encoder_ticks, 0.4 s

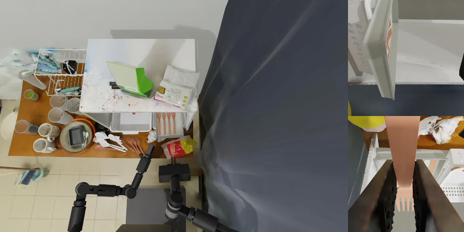R joints 59 90 -24 -86 -62 -67 73, 449 -159 310, 57 4 -82, -7 100 0, 10. L joints 5 93 29 -91 15 76 150, 533 -22 194, 92 -38 1, -1 0 100, 86. Camera 414 -162 1458, 25 0 -97, 0 -100 0
2716,3076,1772,1066,1339,1286,2879,10,2108,3103,2382,1016,2216,2917,3755,86

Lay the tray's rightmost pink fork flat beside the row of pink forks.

2714,3076,1767,1064,1336,1289,2881,0,1992,3014,2368,838,2102,3046,3775,86
